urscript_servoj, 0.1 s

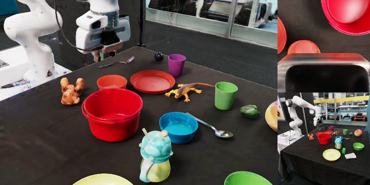R joints -3 -10 -1 -129 -1 117 45, 483 -30 188, -6 -1 -100, -5 -100 1, 53. Camera 1103 -588 530, -56 66 -51, 76 65 1
servoj([-0.0480, -0.1697, -0.0140, -2.2435, -0.0127, 2.0405, 0.7888])
rq_move(86)

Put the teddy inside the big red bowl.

servoj([-0.0691, -0.3070, -0.0418, -2.4300, -0.0192, 2.1084, 0.7375])
rq_move(89)
